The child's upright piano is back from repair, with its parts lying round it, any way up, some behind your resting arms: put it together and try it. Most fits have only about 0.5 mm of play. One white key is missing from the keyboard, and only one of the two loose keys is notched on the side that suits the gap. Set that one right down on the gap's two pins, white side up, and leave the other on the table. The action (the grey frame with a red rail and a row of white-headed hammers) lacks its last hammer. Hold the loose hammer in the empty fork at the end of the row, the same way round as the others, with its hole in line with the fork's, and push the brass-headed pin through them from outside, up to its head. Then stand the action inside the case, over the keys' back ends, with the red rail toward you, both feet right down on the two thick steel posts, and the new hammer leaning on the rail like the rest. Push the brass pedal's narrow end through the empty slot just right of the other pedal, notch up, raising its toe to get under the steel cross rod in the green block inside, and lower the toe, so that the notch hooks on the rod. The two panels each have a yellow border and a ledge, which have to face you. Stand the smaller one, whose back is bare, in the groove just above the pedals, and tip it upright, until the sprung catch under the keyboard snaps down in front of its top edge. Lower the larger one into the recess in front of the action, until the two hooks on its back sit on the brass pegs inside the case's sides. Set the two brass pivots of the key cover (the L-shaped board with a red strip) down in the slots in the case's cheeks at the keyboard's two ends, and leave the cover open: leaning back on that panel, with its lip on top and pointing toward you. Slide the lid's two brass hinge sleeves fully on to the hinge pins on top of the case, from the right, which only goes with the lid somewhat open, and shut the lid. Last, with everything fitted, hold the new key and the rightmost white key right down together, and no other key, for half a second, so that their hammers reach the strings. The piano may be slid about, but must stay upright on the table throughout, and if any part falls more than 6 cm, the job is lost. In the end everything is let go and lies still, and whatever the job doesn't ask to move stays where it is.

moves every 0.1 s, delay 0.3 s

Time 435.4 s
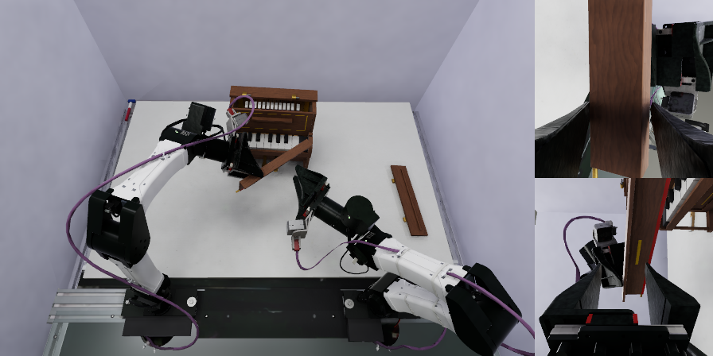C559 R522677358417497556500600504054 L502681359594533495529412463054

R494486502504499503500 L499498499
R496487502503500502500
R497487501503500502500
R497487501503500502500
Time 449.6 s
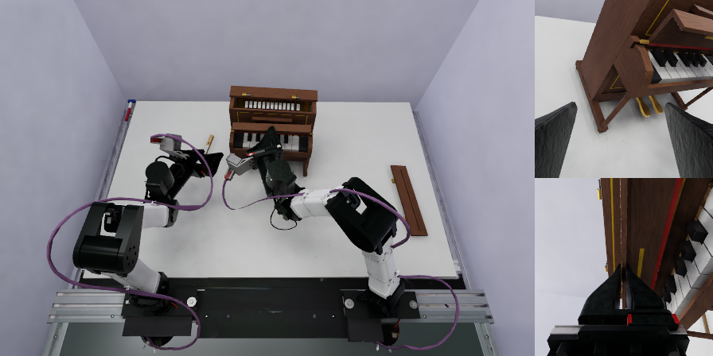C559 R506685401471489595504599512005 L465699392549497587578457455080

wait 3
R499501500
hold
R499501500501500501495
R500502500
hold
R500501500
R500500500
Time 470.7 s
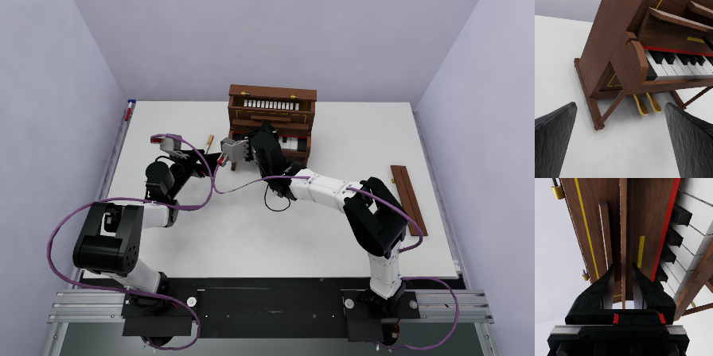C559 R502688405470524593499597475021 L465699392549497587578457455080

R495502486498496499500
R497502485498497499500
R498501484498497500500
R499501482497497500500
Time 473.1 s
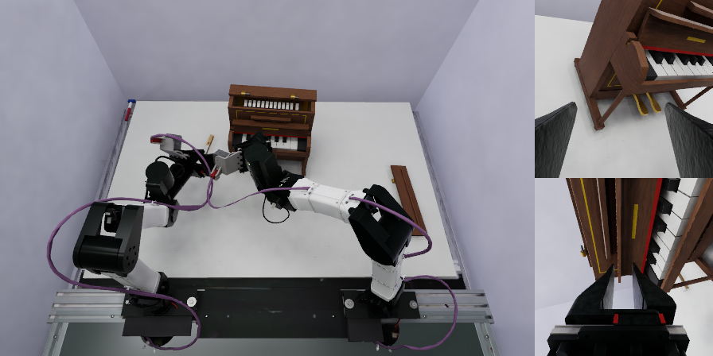C559 R497687396466525590500596473021 L465699392549497587578457455080

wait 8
R502501502500501500540
R505501503500502501540
R510501502499503502540
R514502500498503503523
R524502495496505506518 L501500499
R535501493495507509507 L503499499
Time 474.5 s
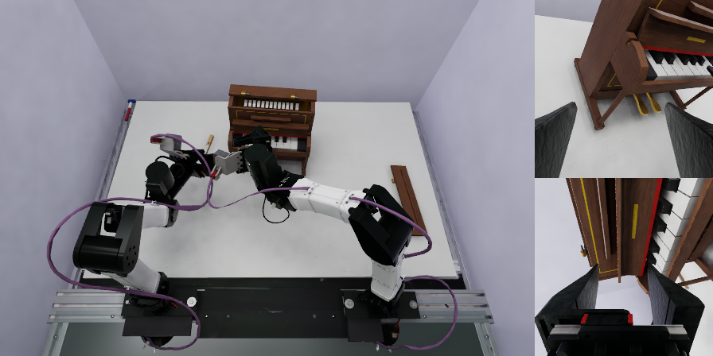C559 R497687396466525590500596473062 L465699392549497587578457455080

R545494491495510513500 L508499496499502500500
R550486490495512516500 L513500493499503500500
R543485491496510515500 L513499493499503500500
R543492490495511515500 L518498490499504499500
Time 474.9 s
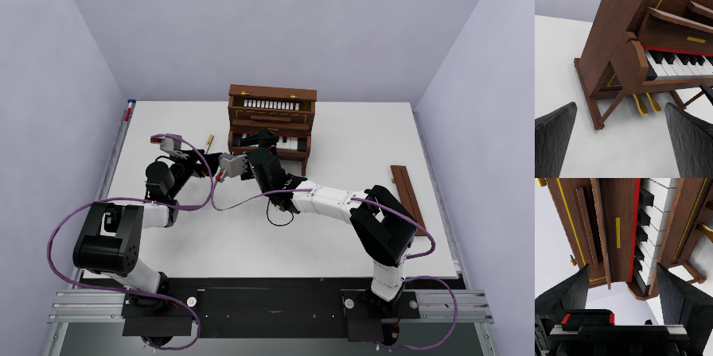C559 R502692394468529590497595468082 L465699392549497587578457454080

R545500489493511514500 L522498487499505499500
R546507488492511513500 L525497485499506499500
R548509488492511513500 L530496481498507499500
R547510488492511514500 L534496479498507499500
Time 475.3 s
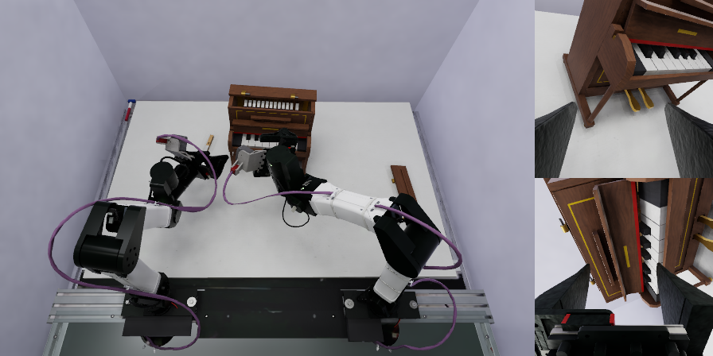C559 R515688392473529592481592466082 L470700390553498585576456452080

R545512487492510514500 L537496478498508498500
R544514487492510514500 L538498477497508498500
R543516487492509514500 L537499478496508498500
R542517487492509514500 L538499478496508498500
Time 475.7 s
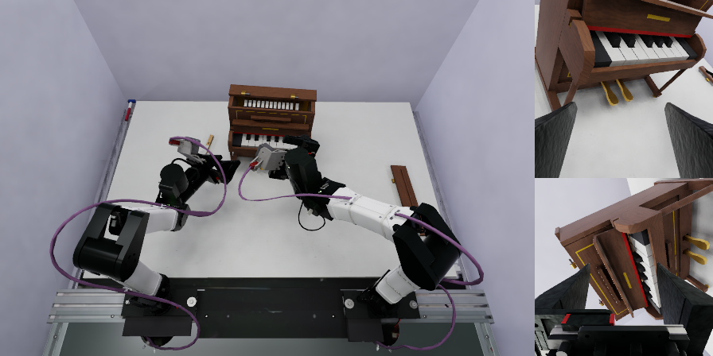C559 R529691389480533592466586462082 L480699385560499580571456445080

R530513490494507511500 L527497484498505498500
R529512489494507511500 L527494485498505498500
R530513489494507511500 L529493486499505498500
R538517487493508512500 L537493482498507498500
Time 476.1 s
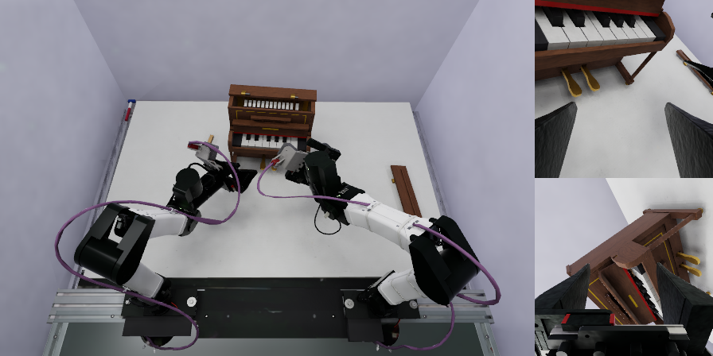C559 R542696386486537592452579460082 L493700378569501573565453439080

R532513489494507510500 L531491487499506498500
R530513489494506510500 L531491490499506498500
R530515489494506511500 L532493490498506498500
R537519487492507512500 L540496486497508498500
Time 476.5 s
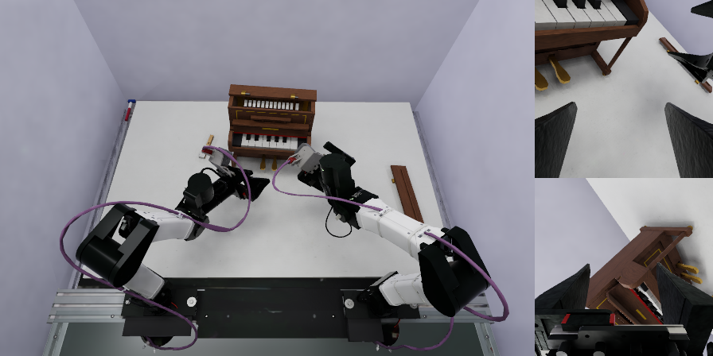C559 R552700384489541591442571461082 L503701372574502567559452435080

R530515489494506509500 L532498488497506498500
R527514488494506510500 L532498489497506498500
R526515488494505511500 L533497489497506498500
R534520486492506512500 L541494486498508498500
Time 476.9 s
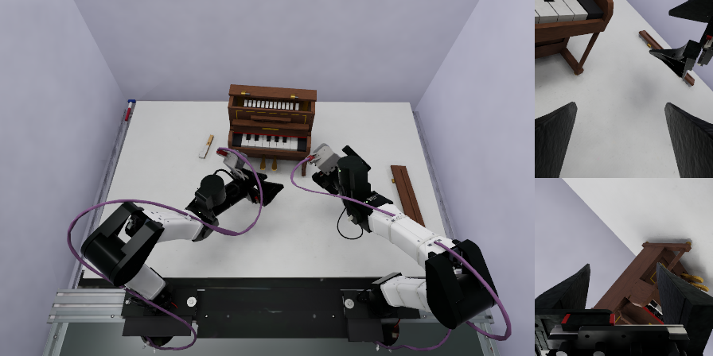C559 R563703381493545589432563463082 L514699367580501560553451431080

R529516488493506510500 L533495488498506499500
R526516488493505510500 L532496488498506499500
R524517487493504511500 L533497488497506499500
R531520485492505512500 L541497485497508498500
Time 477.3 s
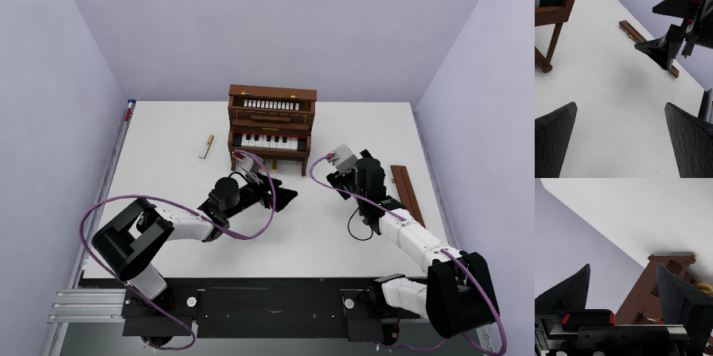C559 R574707379496549587423554466082 L524700362585502553547449428080

R525516487494505509500 L533497487497506499500
R523516487494504510500 L531497487497506499500
R524517487493504511500 L530496488497506499500
R529519486493505513500 L534495488498506498500
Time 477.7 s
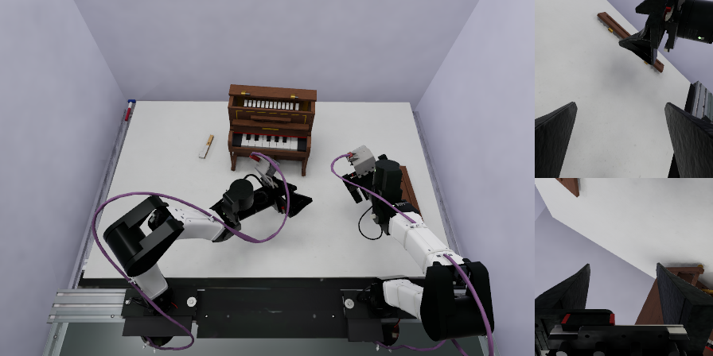C559 R584711377498553585416545470082 L534699357589502546541448425080

R536521485492507513500 L532498488498506499500
R532524484491505514500 L526499490498505499500
R529526485490504514500 L520497493498504499500
R529526485490504514500 L515496496498502499500
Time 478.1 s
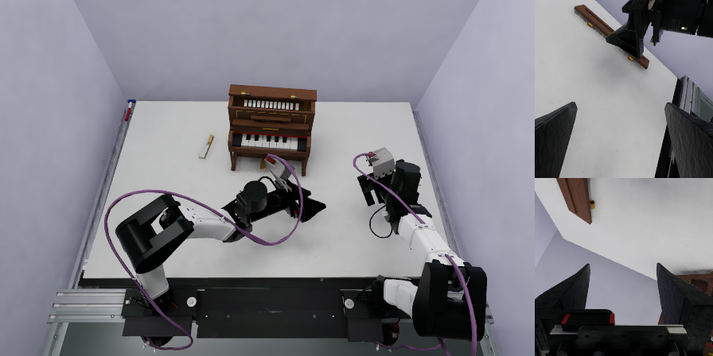C559 R594714374500556583410536476082 L544699352592502540535446423080

R529522487491503514500 L512496497
R529517490493503513500 L509496498
R528510494495502511500 L507498499
R522506497497500509500 L505498501
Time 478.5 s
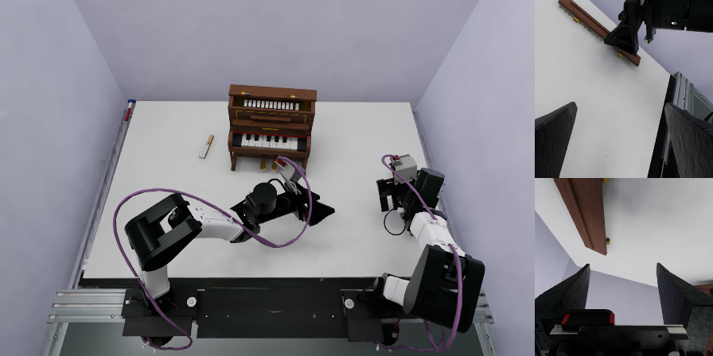C559 R607722369501564577403521484082 L549699350593503537532445423080

R517505498498499508500 L505497501
R513504498498498506500 L505497501
R509503499498497505500 L505497501
R507501499499497504500 L504497501
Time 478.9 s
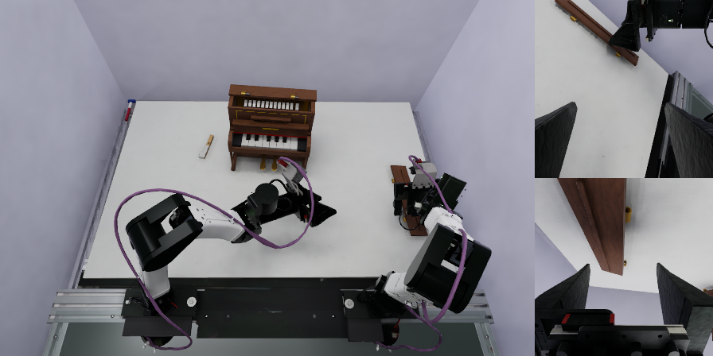C559 R617726366500569573401508492082 L550699349593503536532445423080

R506500500499497503500 L502499500
R506500500499498503500
R506501500499498503500
R506501500499498503500
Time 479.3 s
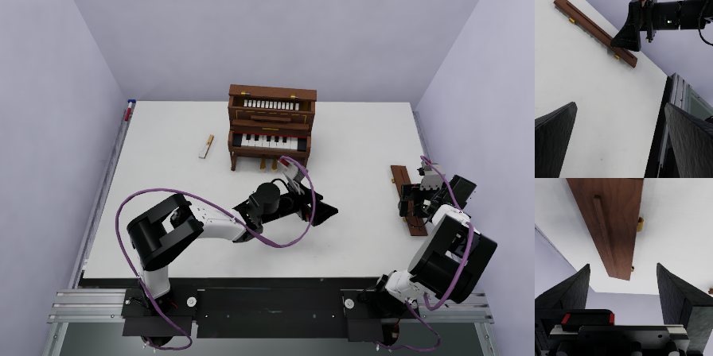C559 R621728365498570571400503494082 L551699349593502536531444423080

R506500499499498503500
R504500500499497502500
R502498501500497501500
R500498501500496501500
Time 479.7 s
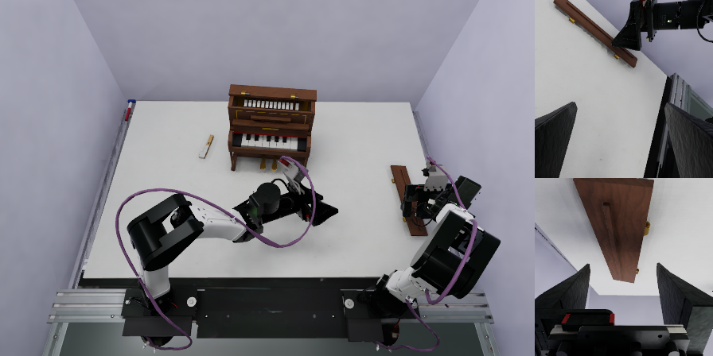C559 R624729364498571570400501496082 L551699349593503536532444423080

R499498501500496501500
R499498501500496501500
R499498501501497501500
R499498501
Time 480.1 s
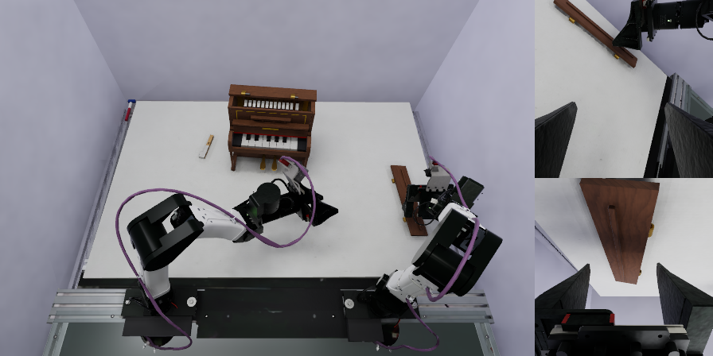C559 R625730364498571570400500497082 L551699349593503536532444423080

hold
hold
hold
hold
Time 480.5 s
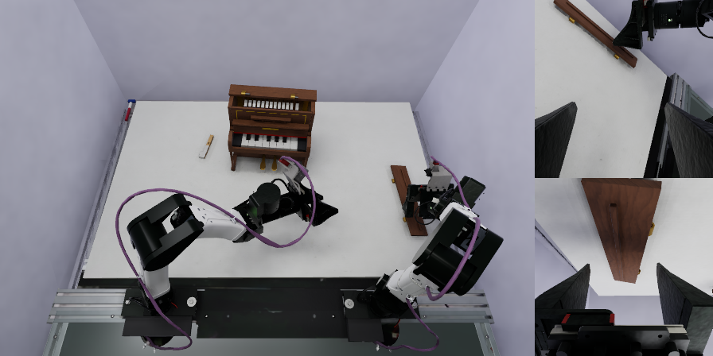C559 R625729364496571570400499495082 L551699349593503536532444423080

hold
hold
hold
hold
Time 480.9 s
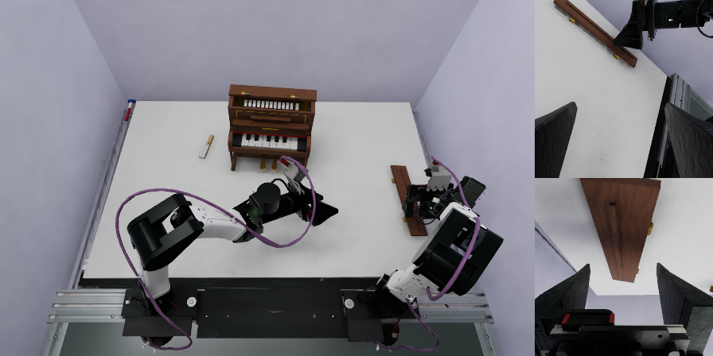C559 R624729364495571570400499494082 L551699349593503536532444423080

hold
R500501501
R499502502499499500500
R499505504
R499508506
R499512508500500499500
R500513510
R500510510502500497500
R500510507502501498500
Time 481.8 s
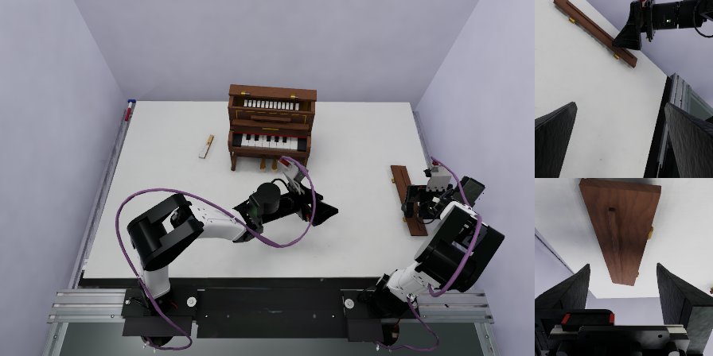C559 R624731365494572569400497494082 L551699349593503536532444423080

R500510504
R499511502
R497513499
R495514498
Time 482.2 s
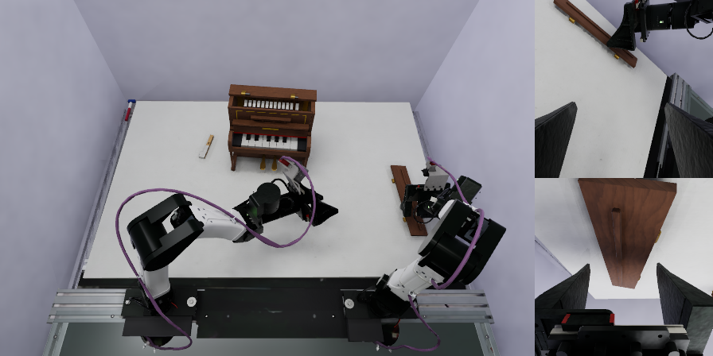C559 R625733367494571570400499492082 L551699349593503536532444423080

R495513497
R495513497
R495511497
R495511497
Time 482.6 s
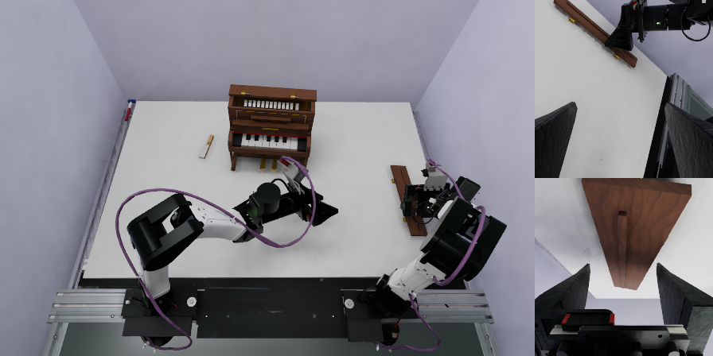C559 R626735368494570571400499492082 L551699349593503536532444423080

R495509496
R494509496
R494508496
R494508496
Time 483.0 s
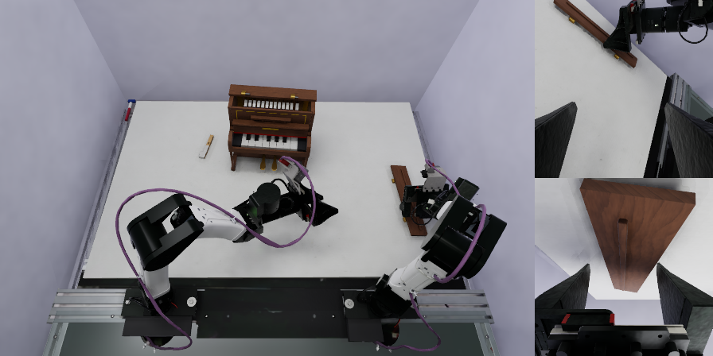C559 R626737368494570571400499493082 L551699349593503536532444423080

R494508496
R494508496
R495507496
R499504498
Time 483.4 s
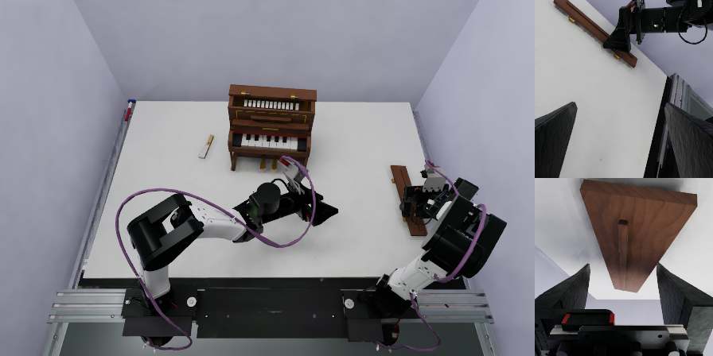C559 R626737369494570572400500493082 L551699349593503536532444423080

R500503498
R500502498
R499502497
R499502497
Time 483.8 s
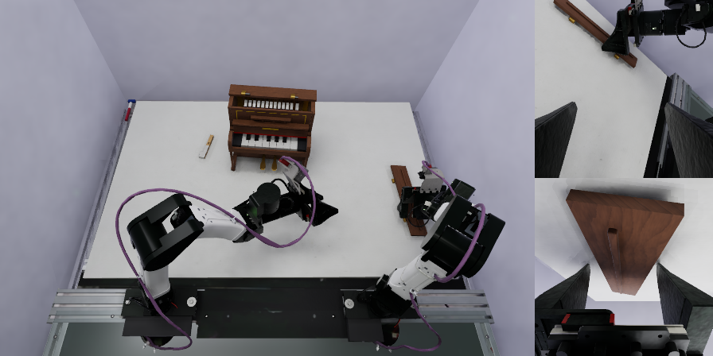C559 R625738368495570571400499493082 L551699349593503536532444423080

R499502497
R499502497
R499502497
R499502497
R499502497
R499502497
R499502497
R499502498
R499502497
R499502498
R499502498
R499502498
R499502498
R499502498
R499502498
R499502498499500500460 L499499502500501500477
R499502498499500500460 L498498503501501501477
R498500498499500501460 L495496505502501502483
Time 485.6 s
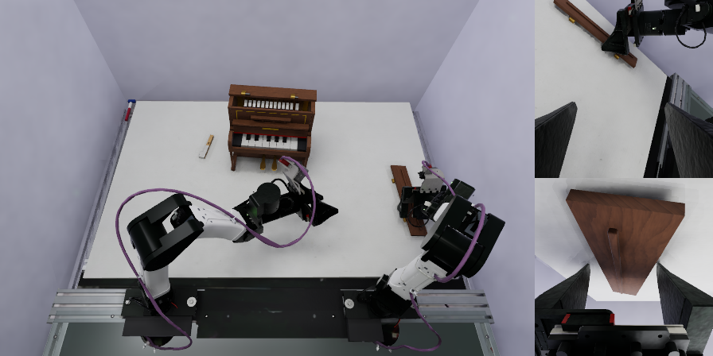C559 R625738368495570571400500494082 L551699349593503536532444423080

R498499498499500501460 L492493506503502503500
R499493498499500501460 L486488508505504507500
R501486498499500500460 L481481509508506509500
R499476499 L475469512511508511500
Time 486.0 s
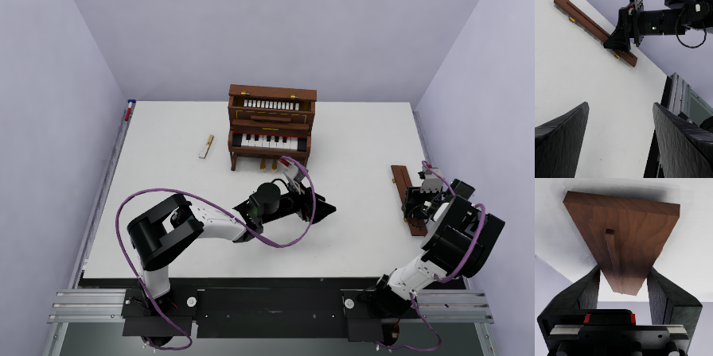C559 R625738368496570571400500494057 L551699349593503536531444423058

R498467501501499499490 L471460511514511512500
R495462506505496496490 L469460510515513514500
R494458512510494492490 L466466507514514517500
R488456518517490487490 L465474505513514520500
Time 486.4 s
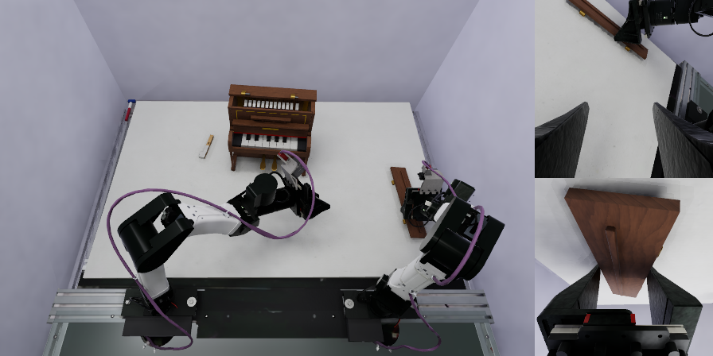C559 R623738365495573568400497495057 L546697352594510533533450420058

R483456521522487484490 L464479502512515521500
R478457521525485481490 L463481501511515521500
R478454525528484478490 L462482500511515521500
R479449529532483476490 L461482499510514520500
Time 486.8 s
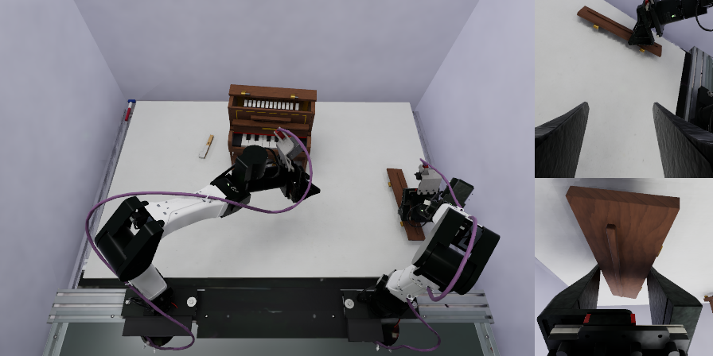C559 R618733362493574567400498492057 L538685358595517526530466411058

R479445531533483476490 L461481497510515519500
R479443531534483476490 L461481496510515519500
R477442531534483476490 L461483496509514519500
R475442529535483476490 L463488496508514519500
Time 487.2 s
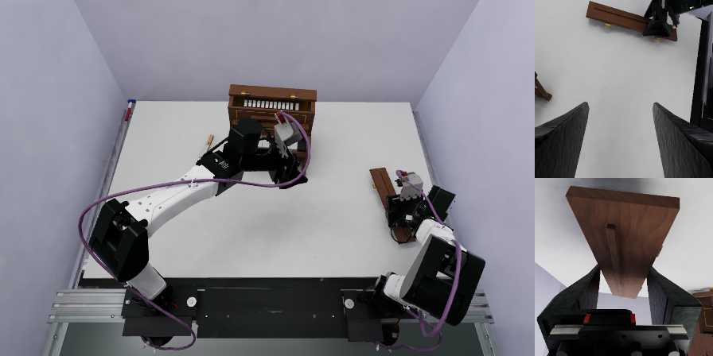C559 R606731359490567573403510478057 L530678363593531519526481405058

R474441528535484477490 L464496497505513519500
R474438528535484478490 L469505496502512518500
R473436527536485478490 L473507494500511516500
R472434526536485479490 L485511491499510512500
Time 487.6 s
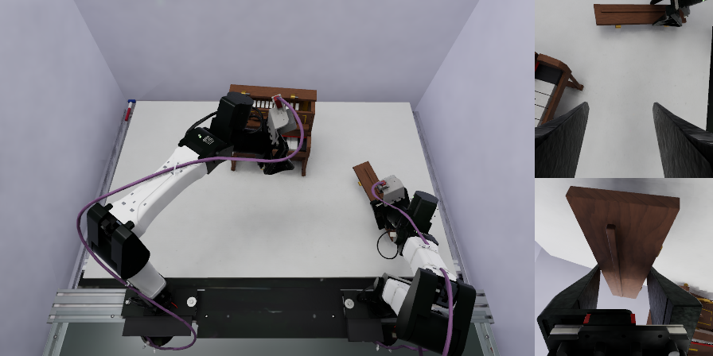C559 R596726360487556582411529465057 L521667366590541516518499402058

R470435524537485479490 L496513489498508509500
R469434523537485480490 L503516490497506506500
R468432521537485481490 L507515493497504504500
R467430520538485482490 L508511493498503502500
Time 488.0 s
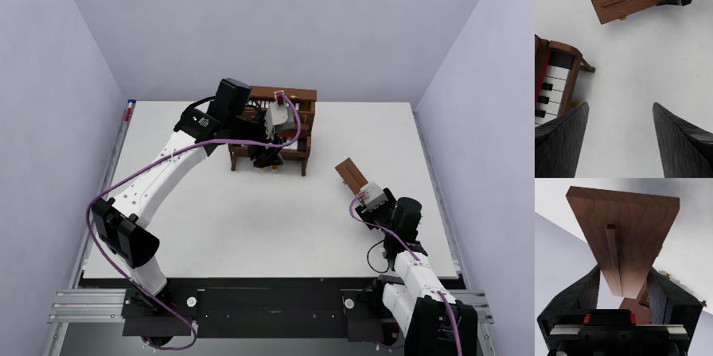C559 R585722361480544587424549458057 L516666367585552512511505401058

R478433520534490487490 L504506494498502502500
R476433518534490488490 L502504496
R474432517534490488490 L500504498
R465431514536486487490 L500503498
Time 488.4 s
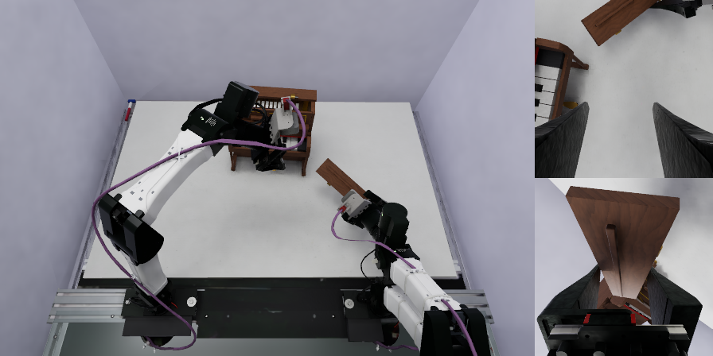C559 R575718362470534589441567454057 L518670366583555508507504400058

R462431513537485487490 L500503497
R462429512538485487490 L500502497
R473433512533490492490 L500502497
R472430511534490493490 L500502497
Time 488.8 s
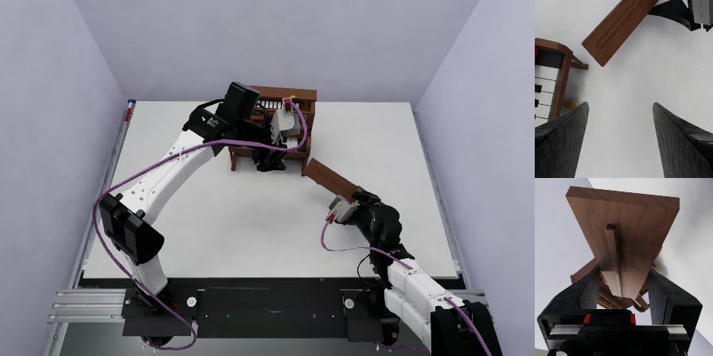C559 R567712363461525589456580458057 L518670366583555508507504400058

R470427510535489493490 L500502497
R474430509533490496490 L500501497
R470429509533489495490 L500501497
R478429510531492500490 L499500497
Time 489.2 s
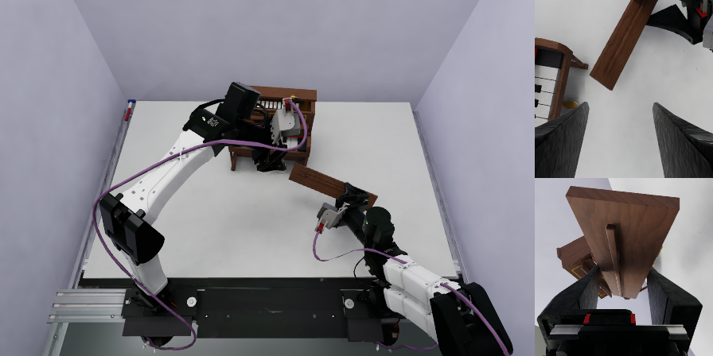C559 R559710364453521586473589463057 L518671366583555508507504400058

R469425508533489498490 L499500497
R476428509530491501490 L499499498
R479428509528493503490 L500499498
R474425509530490502490 L500498499
